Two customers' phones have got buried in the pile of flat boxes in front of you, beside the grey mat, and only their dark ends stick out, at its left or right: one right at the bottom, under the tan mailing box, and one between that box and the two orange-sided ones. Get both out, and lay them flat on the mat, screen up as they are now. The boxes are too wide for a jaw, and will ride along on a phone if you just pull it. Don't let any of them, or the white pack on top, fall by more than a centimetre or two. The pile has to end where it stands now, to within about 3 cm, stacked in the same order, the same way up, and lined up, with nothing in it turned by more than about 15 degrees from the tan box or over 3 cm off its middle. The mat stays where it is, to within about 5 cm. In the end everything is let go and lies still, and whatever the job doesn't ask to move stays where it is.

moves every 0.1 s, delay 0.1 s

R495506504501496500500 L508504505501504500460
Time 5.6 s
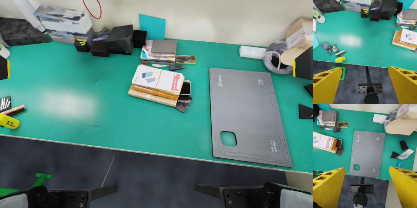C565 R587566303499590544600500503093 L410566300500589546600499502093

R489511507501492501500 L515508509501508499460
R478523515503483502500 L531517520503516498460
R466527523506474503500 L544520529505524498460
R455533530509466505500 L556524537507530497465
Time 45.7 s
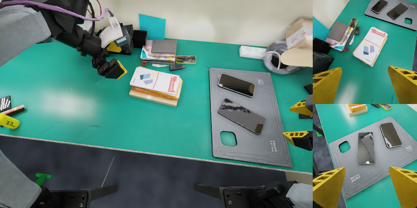C565 R603614290441572537554501584092 L473600337561577518529499404092

L499504500
L499504500
L499504500
L499504500
L500503500
L500503500
L500503500
L500503500
L500502501
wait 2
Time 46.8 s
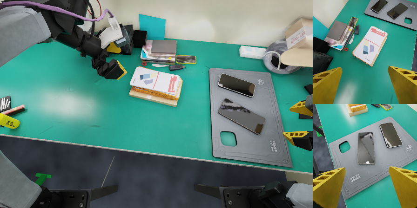C565 R603614290441572537554501584092 L473601337561577517529499404092

hold
hold
hold
hold
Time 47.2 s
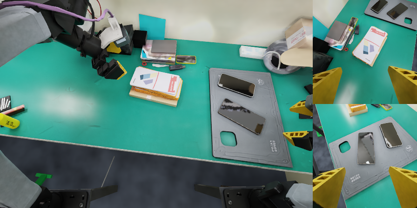C565 R603614290441572537554501584092 L473601337561577517529499404092

hold
hold
hold
hold
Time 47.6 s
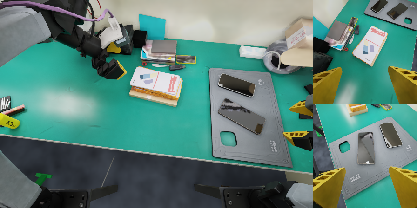C565 R603614290441572537554501584092 L473601337561577517529499404092

hold
hold
hold
hold
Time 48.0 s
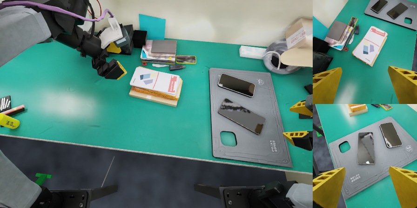C565 R603614290441572537554501584092 L473601337561577517529499404092

done
